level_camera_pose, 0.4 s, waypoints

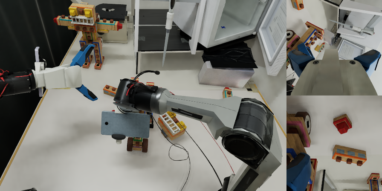R -14 588 467, 3 86 51, -100 0 6, 29. L -130 447 490, 77 29 56, -1 -88 47, 47. Camera 705, 4 75 66, 100 -5 0
R497647367503586551400500506029 L467612373577529556499412547047

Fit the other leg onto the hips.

R497648366502586551400500505000 L467612373577529556498412548048
